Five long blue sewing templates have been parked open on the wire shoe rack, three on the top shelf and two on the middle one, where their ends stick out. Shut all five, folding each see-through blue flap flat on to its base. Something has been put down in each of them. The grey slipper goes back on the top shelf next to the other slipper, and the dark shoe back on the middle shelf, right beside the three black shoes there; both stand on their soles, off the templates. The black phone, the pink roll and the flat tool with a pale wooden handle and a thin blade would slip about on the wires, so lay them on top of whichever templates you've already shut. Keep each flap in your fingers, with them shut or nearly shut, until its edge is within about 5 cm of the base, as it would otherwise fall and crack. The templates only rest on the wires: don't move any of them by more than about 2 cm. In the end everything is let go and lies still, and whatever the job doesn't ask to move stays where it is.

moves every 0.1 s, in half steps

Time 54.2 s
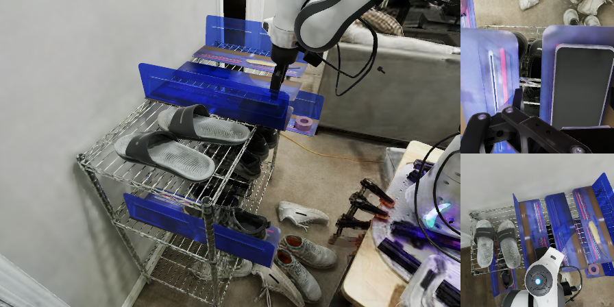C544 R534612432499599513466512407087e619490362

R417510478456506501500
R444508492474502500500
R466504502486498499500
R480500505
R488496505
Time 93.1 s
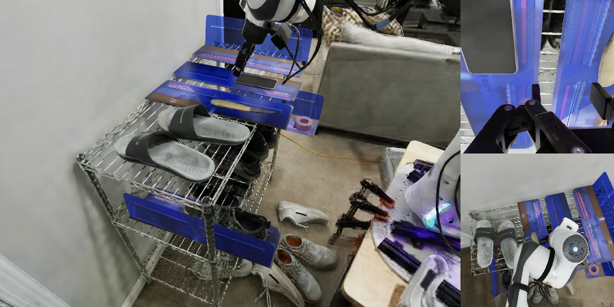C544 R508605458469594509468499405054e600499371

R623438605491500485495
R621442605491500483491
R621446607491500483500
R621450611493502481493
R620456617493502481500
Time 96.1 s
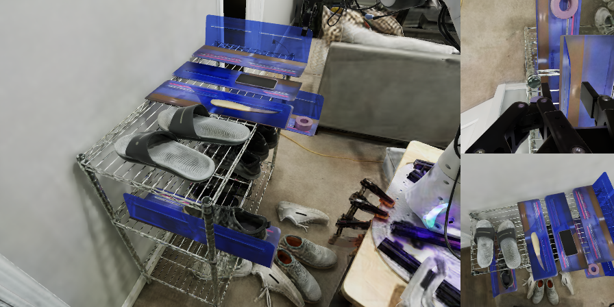C544 R576601530492600498462495408035e606527414

hold
R502498498500502498484
R504498498502500498484
R504496494504500496477
R505494488508500495487
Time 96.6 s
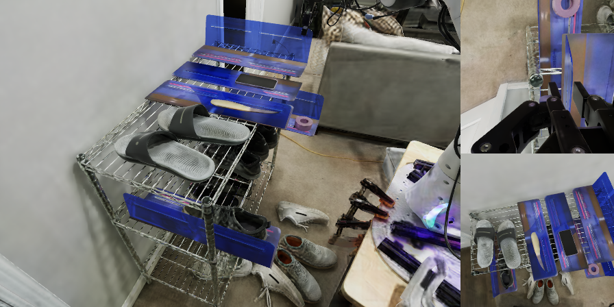C544 R576600531492600499461496408016e605526413

R498494470517500487491
R493494449525500480500
R485498427530500476500
R482500409532500474500
R483508399532500476500
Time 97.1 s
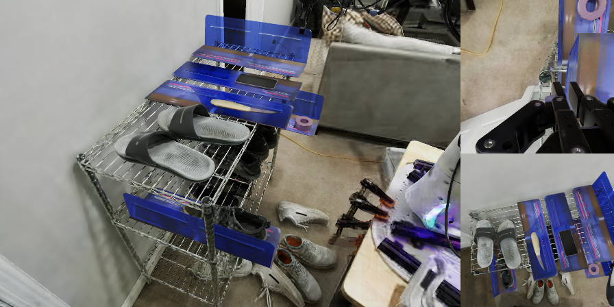C544 R573598528507598520462521410010e599517401

R489516397530500478500
R493524399529502480500
R499528404529502480500
R498534410531502482500
R498536414533502482500
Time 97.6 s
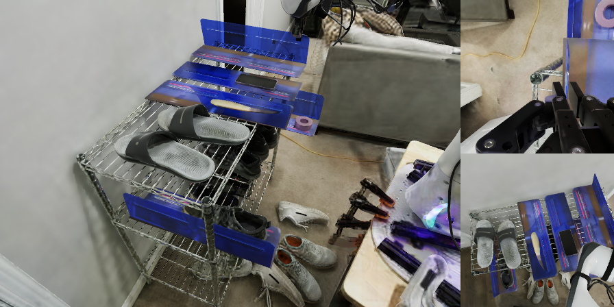C544 R568601516522588542465547419010e593508383

R498540420535500484500
R497542426535500486500
R499546434537500487500
R502548444539500485500
R503552456541502483500
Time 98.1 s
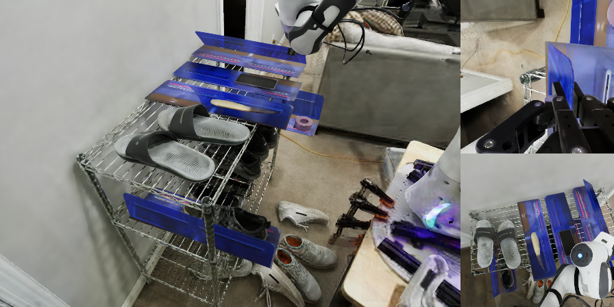C544 R565608504529574560470567432010e584510368

R504552464541502481500
R506552476539502483500
R505550484535500484500
R507540486529500488500
R505530484523500490500
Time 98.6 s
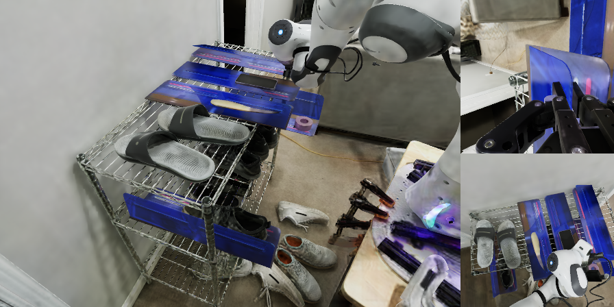C544 R562620497534560573474580446010e568525355

R502512474515500493507
R498496464510500495507
R498488464506500498507
R504486468
R511488479
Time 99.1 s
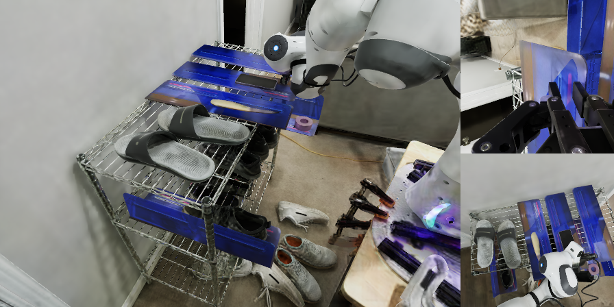C544 R559621492534555576476584450018e565530348

R517492487
R519494491
R517496493
R513496493
R506498494
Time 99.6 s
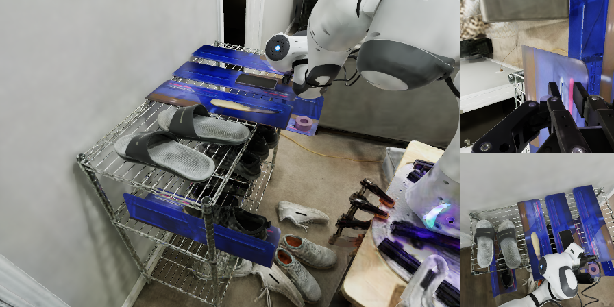C544 R561620491535554576476584451019e565530347

R502500494
hold
hold
hold
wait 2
R510484495
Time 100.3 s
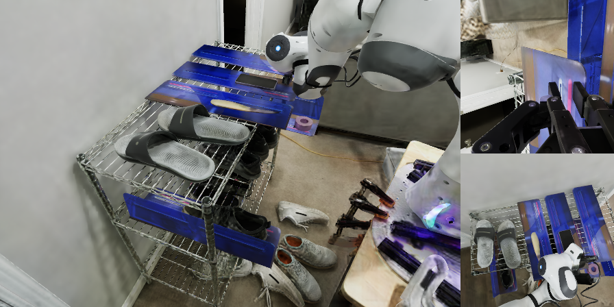C544 R561620491535554576476584451019e566529346

R521468487
R549468483484502505505
R574478479469502514505
R591522484450502529508
R599562491435502542500
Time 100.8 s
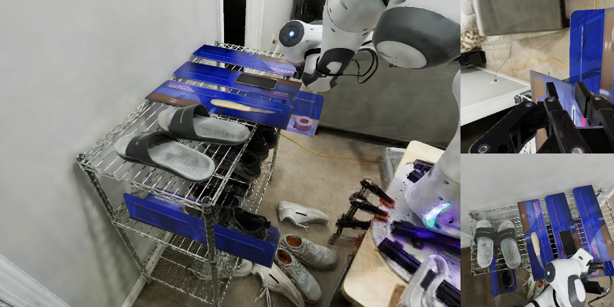C544 R574618489537562569471578444025e572520350

R578590499436500550510
R550592507444498554506
R521580509458496551510
R505574508469496546500
R495576510475496540508
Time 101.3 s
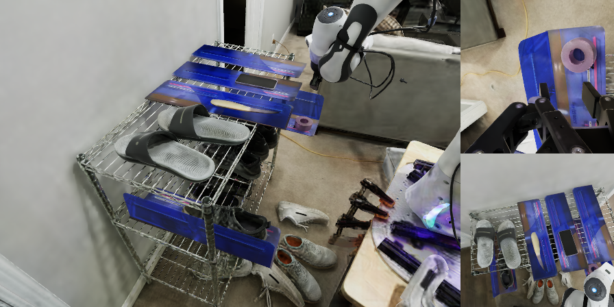C544 R589638489519589543453546425038e594506381

R493582514479498537500
R493588522482498535508
R496594528484498533500
R493610538484498535505
R489628541482498535500
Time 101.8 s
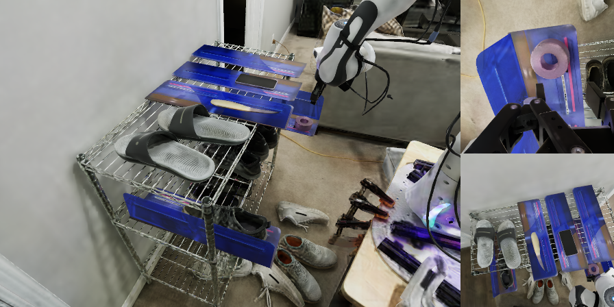C544 R590656488500596528446523419047e610510401

R477646549481496539500
R464658556481496543500
R460636557485498537500
R460610555492500532500
R467566548496500522500
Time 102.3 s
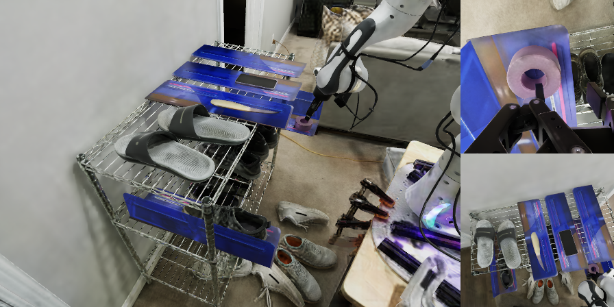C544 R588680491481597514445502416047e628528421

R469532538501500514500
R476508532503500510500
R482498527504500506500
R489496521504500506500
R495498520
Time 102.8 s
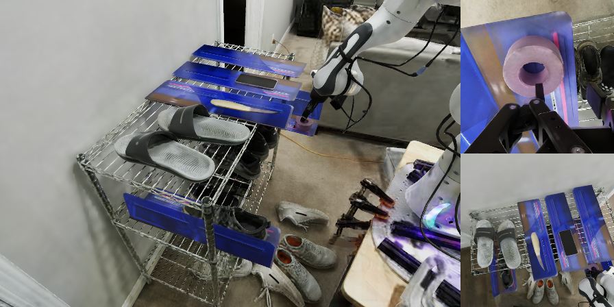C544 R584682494478596515445500416047e630533424

R499500516
R501502510
R500504506
R498502502
R496500500
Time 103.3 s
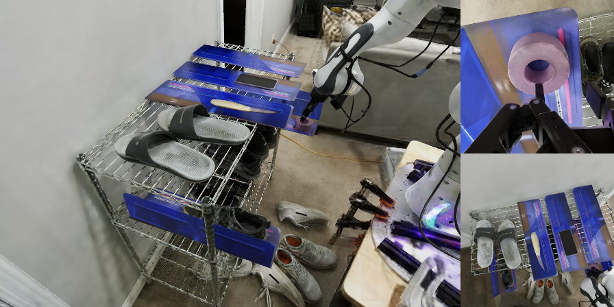C544 R585682496476596515445499416047e632534425

hold
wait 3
R502510498
R500520498
R500540496
R500556496
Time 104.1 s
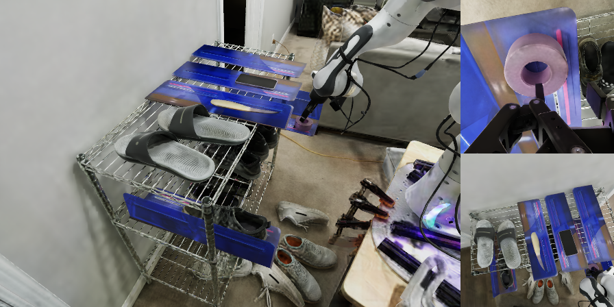C544 R584685495475596515445499416047e632536426

R500562500
R500562504
R499558508
R499552510
R499540510
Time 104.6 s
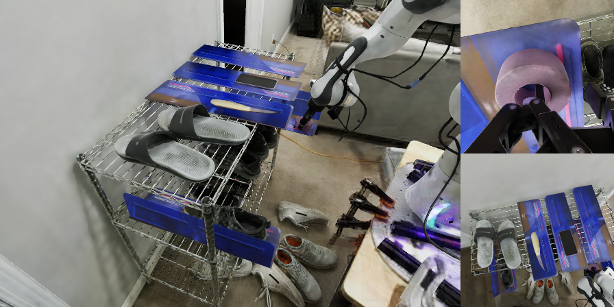C544 R584694494474596515445498417047e632543428

R501528508
R501516508
R504510506
R504508506502498494460
R504508504500498494460
